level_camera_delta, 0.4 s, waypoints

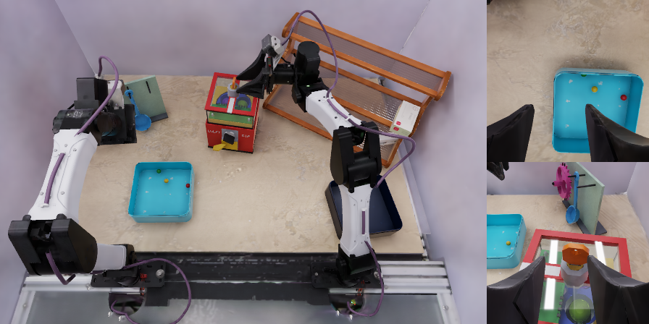R 5 694 644, -100 -1 -1, -1 -1 100, 44. L -316 744 484, -2 82 57, 100 -1 6, 53. Camera 963, 2 88 48, 100 -2 0

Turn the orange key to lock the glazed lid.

R487505510499503500501 L500500500500500500499
